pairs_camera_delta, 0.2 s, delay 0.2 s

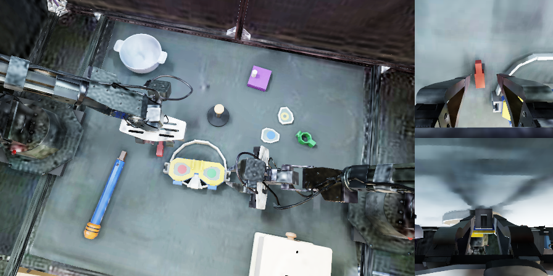R 63 103 704, -81 5 59, -14 95 -27, 26. L -123 9 707, 4 28 96, 99 12 -8, 36. Camera 727, 1 -27 -96

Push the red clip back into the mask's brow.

R: position x=+0 y=+0 z=+0 rotation rx=+0.0 ry=+0.0 rz=+0.1 grip=-26 | L: position x=-1 y=-3 z=+8 rotation rx=+0.3 ry=-0.2 rz=-0.6 grip=+1
